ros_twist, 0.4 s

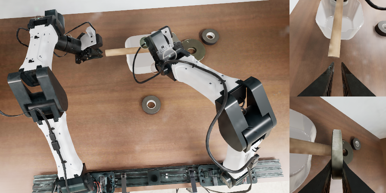R 472 -107 107, 67 -34 -66, 7 -86 51, 17. L 482 190 90, 6 -70 -72, -100 -10 1, 15. Camera 60 30 791, 31 -1 -95, -7 -100 -1

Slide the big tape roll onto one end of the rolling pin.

right_twist: {linear: {x: 0.003, y: 0.005, z: 0.000}, angular: {x: 0.10, y: 0.02, z: 0.00}}
right_gripper: {position: 0.000}
left_twist: {linear: {x: -0.001, y: -0.003, z: 0.000}, angular: {x: 0.00, y: 0.00, z: 0.00}}
left_gripper: {position: 0.014}
